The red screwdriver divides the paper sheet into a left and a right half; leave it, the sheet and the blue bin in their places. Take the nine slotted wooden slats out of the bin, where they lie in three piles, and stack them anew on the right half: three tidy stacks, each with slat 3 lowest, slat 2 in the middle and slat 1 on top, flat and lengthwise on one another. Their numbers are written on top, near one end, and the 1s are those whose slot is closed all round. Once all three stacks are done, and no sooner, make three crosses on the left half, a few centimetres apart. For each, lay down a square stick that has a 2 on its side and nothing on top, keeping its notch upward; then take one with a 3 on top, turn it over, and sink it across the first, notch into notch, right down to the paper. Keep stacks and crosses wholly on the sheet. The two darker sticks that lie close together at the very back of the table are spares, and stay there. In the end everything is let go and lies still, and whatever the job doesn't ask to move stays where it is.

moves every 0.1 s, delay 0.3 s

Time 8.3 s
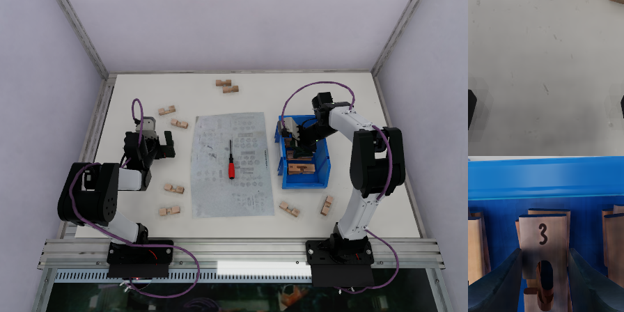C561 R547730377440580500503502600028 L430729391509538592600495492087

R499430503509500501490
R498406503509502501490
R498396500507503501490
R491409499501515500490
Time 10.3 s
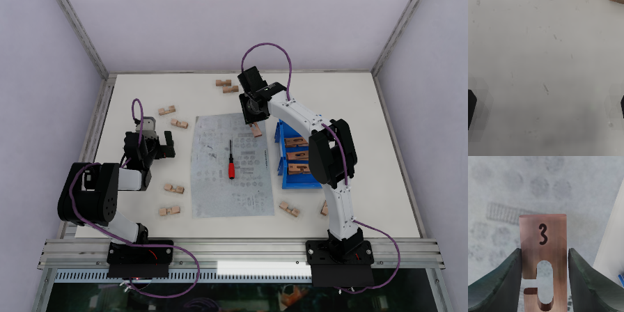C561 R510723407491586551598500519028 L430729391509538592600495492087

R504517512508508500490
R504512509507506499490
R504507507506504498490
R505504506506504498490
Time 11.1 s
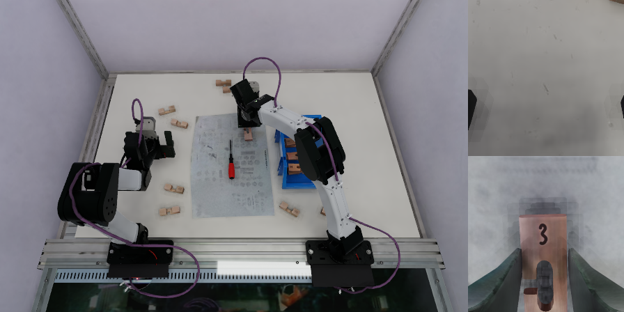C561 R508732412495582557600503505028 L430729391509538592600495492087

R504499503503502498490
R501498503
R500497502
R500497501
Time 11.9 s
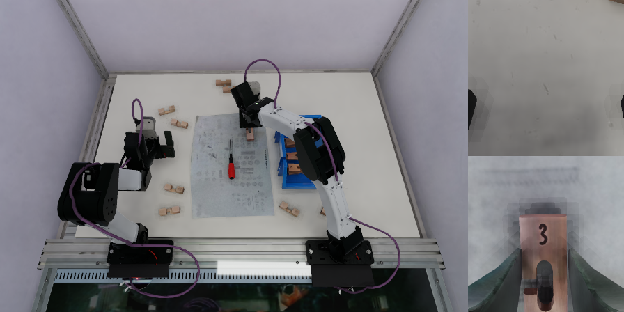C561 R510733413499580560600500501028 L430729391509538592600495492087

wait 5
R500502499
R500505498498500500490
R500507498
R500508498
R500508498
R500508498
R500508498498499499519
R499508497498499499519
R499507498498499499519
R500507498
R500498500500500500500
R499486501502499502500
R498463501505496503500
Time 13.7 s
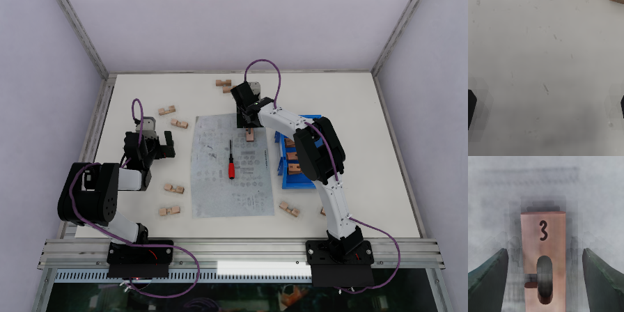C561 R510734413500580560600499501046 L430729391509538592600495492087

R499442502508493505500
R505422496508481503500
R511407492508471501500
R526410482506463498500
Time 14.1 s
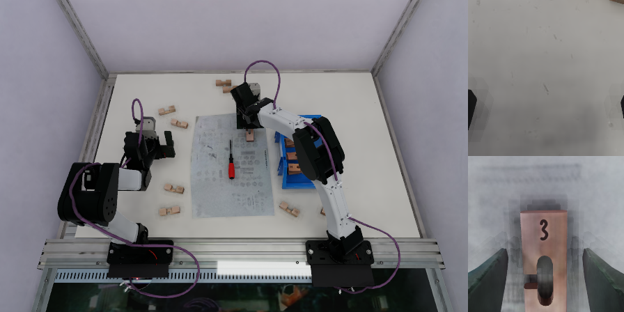C561 R510734413499581559600500502046 L430729391509538592600495492087

R538425474504458495500
R547445463500455492500
R548458455498453490500
R546468451498451490500
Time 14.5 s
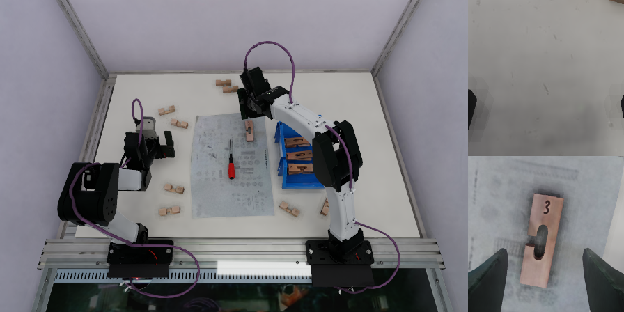C561 R514709410480576562596501529046 L430729391509538592600495492087

R546474447499448491500
R545485445500446493500
R544495444500444495500
R537511447501443497500
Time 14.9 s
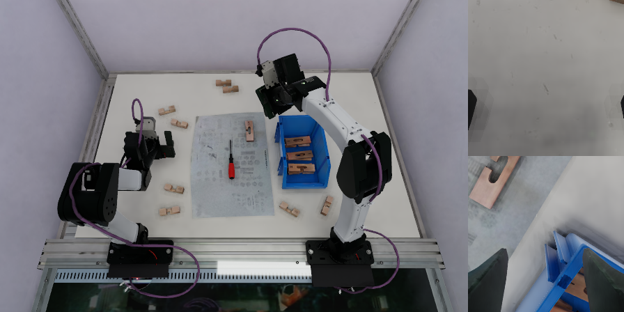C561 R530698400465580549577495564046 L430729391509538592600495492087

R530522450501443499500
R518538459501449501500
R509547467502456503500
R500545479502469504500
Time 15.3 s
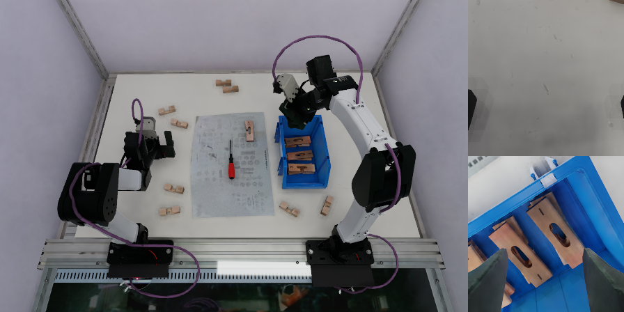C561 R545701387453584527540493591046 L430729391509538592600495492087

R496541488502480504500
R495524497503488505500
R495509502504493505500
R495499503504496505500
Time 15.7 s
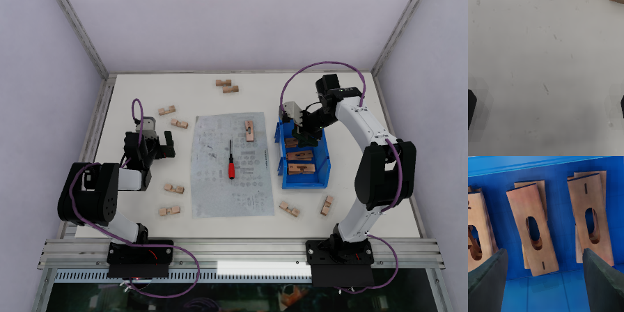C561 R549715378448585508508496600046 L430729391509538592600495492087

R495498501502497505500
R496498499501498505500
R496498497500498505500
R497499497500499504500
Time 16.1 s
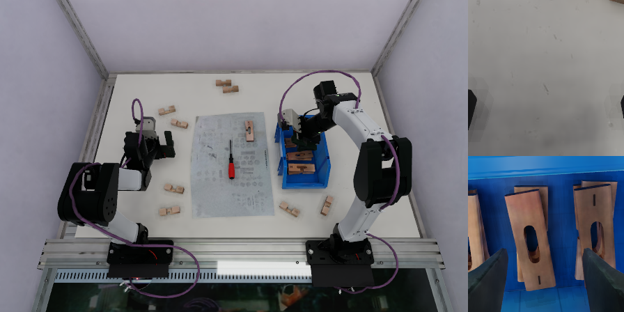C561 R548718379447584509504492600046 L430729391509538592600495492087

R498499497
R498499498
R499498499
R500498500
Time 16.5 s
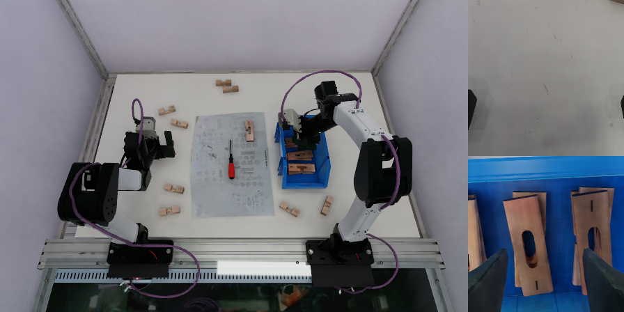C561 R548718379444582508503492600046 L430729391509538592600495492087

R500498500
R501498500
R501497500
R501497500
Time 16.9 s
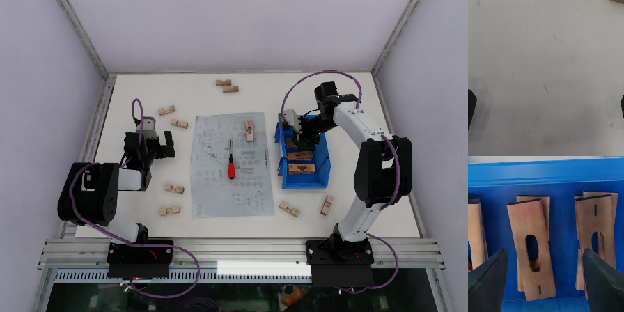C561 R547718379443582508503492600046 L430729391509538592600495492087

R501498500
R501498500
hold
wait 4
R500498483500500502500
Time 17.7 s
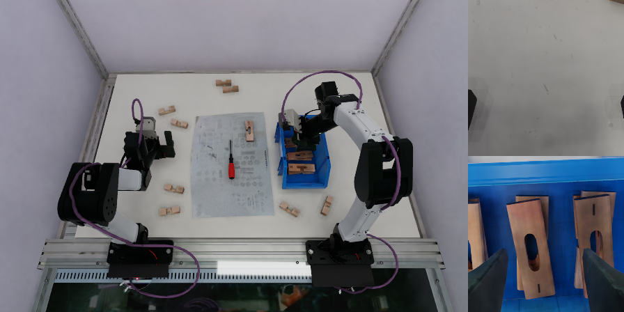C561 R547718379443582508503492600046 L430729391509538592600495492087

R500495466501501504500
R499492457501501505500
R496487461503501506500
R494490481502501505500
R495497492500501504500
R495502499498500503500
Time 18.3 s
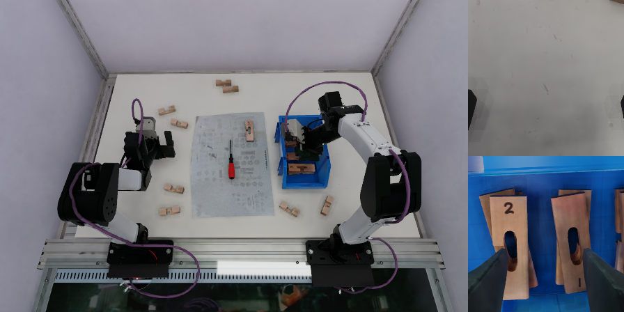C561 R548716367441580510503490599046 L430729391509538592600495492087

R495504500497500502500
R496504500497500502500
R496504500497500502500
R496504500497500502500
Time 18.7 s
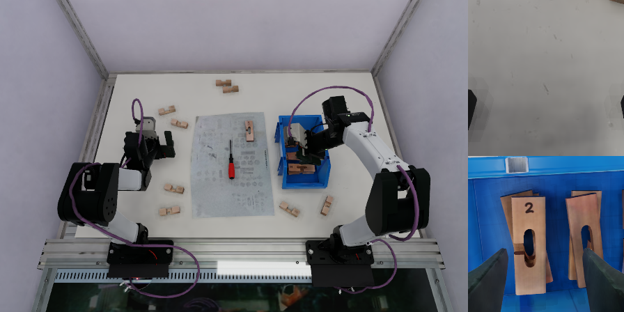C561 R548714365440579512504488599046 L430729391509538592600495492087

R497504500
R498502501
hold
hold
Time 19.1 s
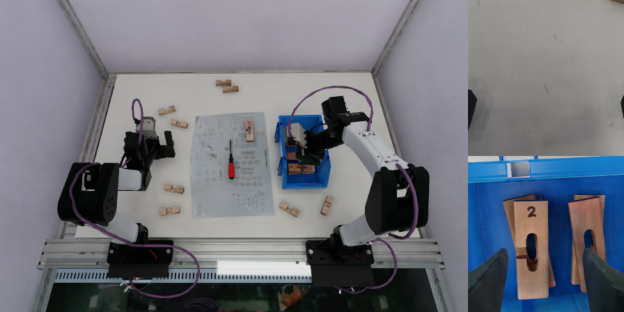C561 R547715365439579510504490599046 L430729391509538592600495492087

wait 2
R500507501
R499515502
R499523501499500499500
R499528500
R500521500
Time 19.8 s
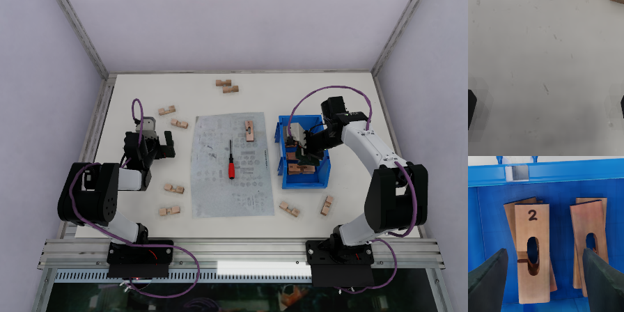C561 R547716365438578511504490599046 L430729391509538592600495492087

R501517500498500499500
R501515499497500499500
R501516497495500499500
R501516495495500499500
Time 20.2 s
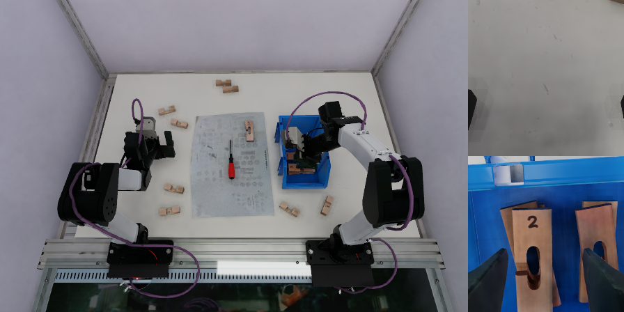C561 R547723365439578509505493600046 L430729391509538592600495492087

R501513494495500499500
R501512494496500499500
R501512493495500499500
R501512493495500499500
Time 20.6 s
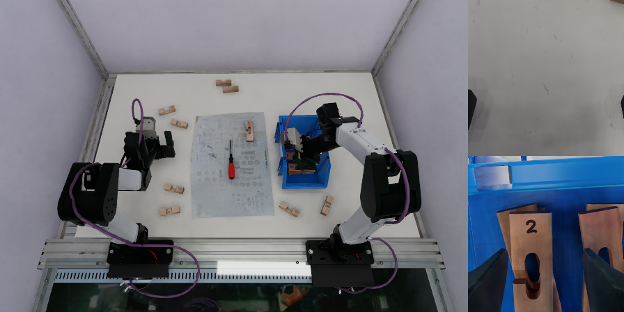C561 R547726365439579506505496600046 L430729391509538592600495492087

R501510493496500499500
R501507494497500499500
R501504495
R501504495
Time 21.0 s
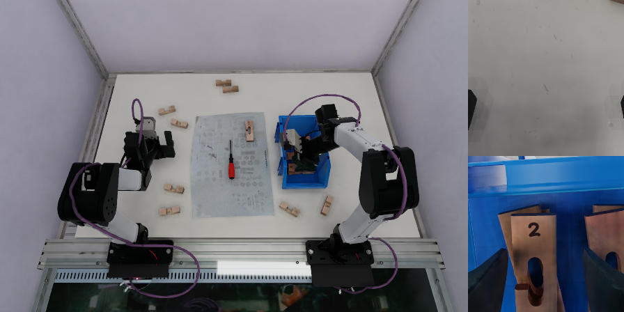C561 R547729365439579503505500600046 L430729391509538592600495492087

R501504495
R501504495
R501504495
R501503496
R501501498
hold
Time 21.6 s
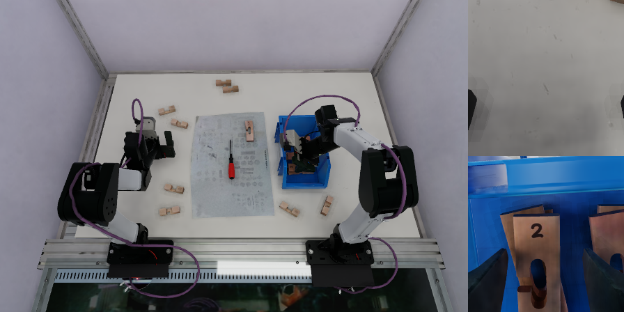C561 R547730364439579503505501600046 L430729391509538592600495492087

hold
R501500500500500499460
R501500500500500499460
R501500500500500499465
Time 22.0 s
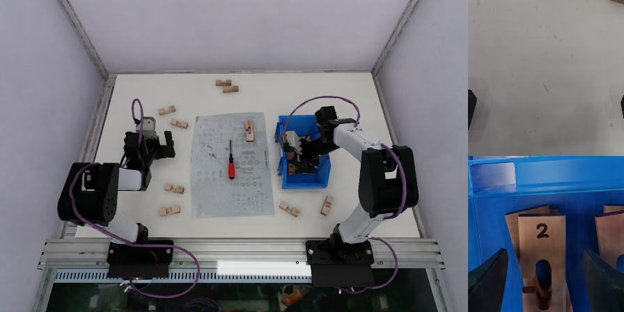C561 R547730364439580502505501600046 L430729391509538592600495492087

R501500500500500499473
R501500500500500499473
R501500500500500500473
R501491501502500500490
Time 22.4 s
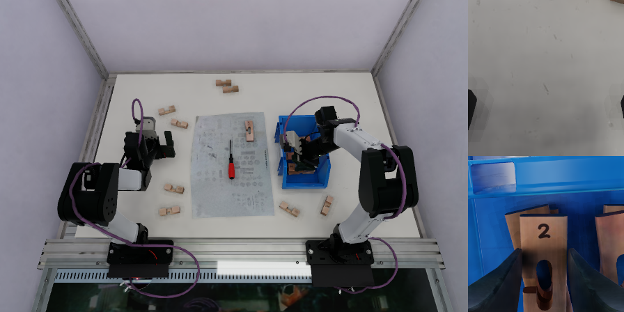C561 R547730364439580502505501600027 L430729391509538592600495492087

R500481502504500500490
R500457504507500500490
R500433507512500501490
R499409511513500501490
R498397511512501501490
R492404512506510500490
R488415511500520499490
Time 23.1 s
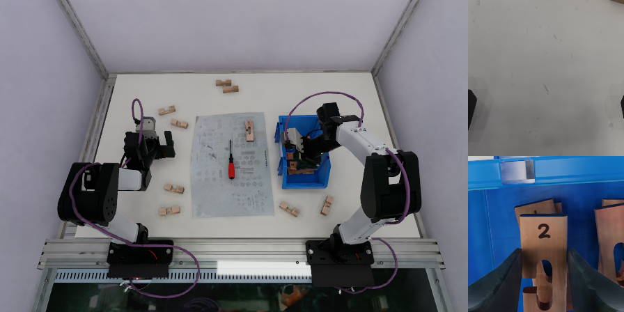C561 R547718365439579507505495600027 L430729391509538592600495492087

R480435518497533498490
R477446527497543498490
R472466541497550499490
R469481554498554501490
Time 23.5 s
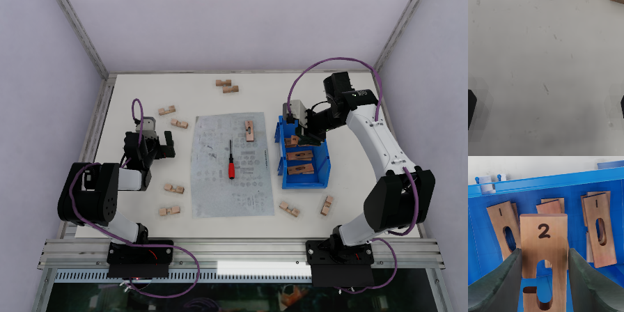C561 R544693371440578518513488598028 L430729391509538592600495492087

R466497566500554504490
R463505571502553506490
R463511572505552508490
R462514572508550509490
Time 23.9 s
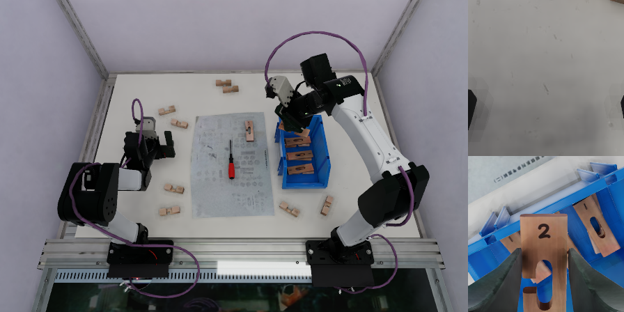C561 R531686380456583533553494585028 L430729391509538592600495492087

R464521568510548509490
R465526566511546508490
R470533561512544507490
R473538557512543507490
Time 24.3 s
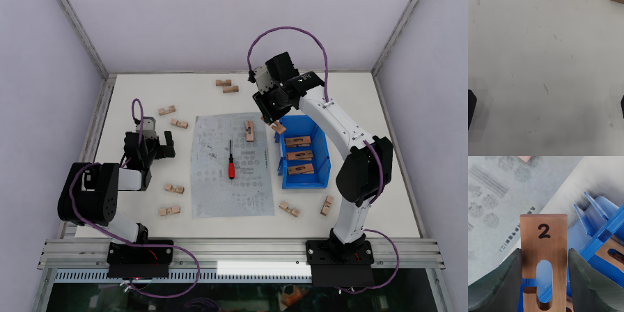C561 R520699395473586544583498555028 L430729391509538592600495492087

R481539547512537506490
R486536541512532506490
R491524534513523506490
R494515529513516505490
